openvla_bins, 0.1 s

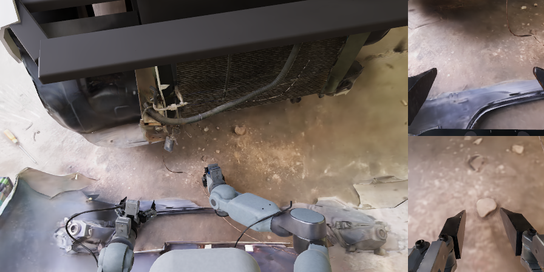R 27 169 1537, -14 -18 97, 98 -19 11, 41. L -235 232 1281, 7 -45 89, 99 12 -2, 101. Camera 1472, 0 -47 -88

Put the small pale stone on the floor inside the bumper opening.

128 128 130 128 128 128 105 128 128 128 128 128 128 255
